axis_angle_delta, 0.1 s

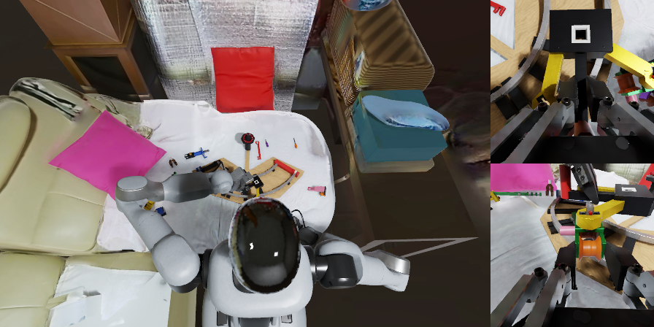R 364 -49 133, 69 67 -26, 70 -71 1, 30. L 442 9 154, 26 -43 -86, -86 -50 -1, 12. Camera -80 34 1396, 47 -1 -88, -2 -100 -1

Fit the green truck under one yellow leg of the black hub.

right position: 0.0 -0.1 -0.1; rotation: -0.33 -0.88 0.35 0.4; gripper: 0.0
left position: 0.0 0.0 0.0; gripper: 0.0
